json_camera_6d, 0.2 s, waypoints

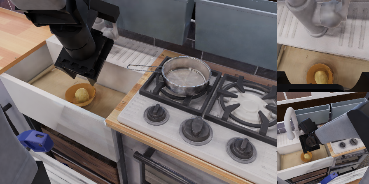R -132 -31 563, 1 23 97, 93 35 -9, 47. Camera 351, -3 -71 -70
{"arm": {"position": [-0.132, -0.031, 0.563], "rotation": [0.365, -0.907, 0.212, 0.931, 0.354, -0.090], "gripper": 0.047}}

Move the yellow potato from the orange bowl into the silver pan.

{"arm": {"position": [-0.138, -0.014, 0.569], "rotation": [0.323, -0.916, 0.237, 0.946, 0.314, -0.079], "gripper": 0.047}}
